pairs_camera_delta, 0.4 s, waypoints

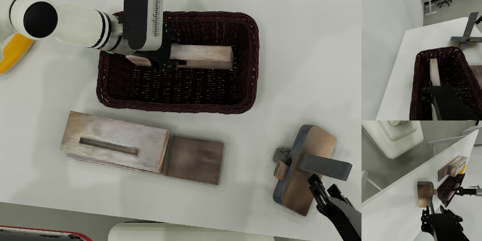R 233 110 695, -17 -56 81, -80 -41 -45, 42. L -3 -128 819, 62 3 78, -5 100 0, 29. Camera 850, -17 -21 -96

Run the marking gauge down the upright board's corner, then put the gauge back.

R: position x=-2 y=-19 z=+24 rotation rx=+3.6 ry=+2.0 rz=+2.0 grip=+1 | L: position x=-5 y=-1 z=-7 rotation rx=+0.0 ry=-0.5 rz=+0.2 grip=-29
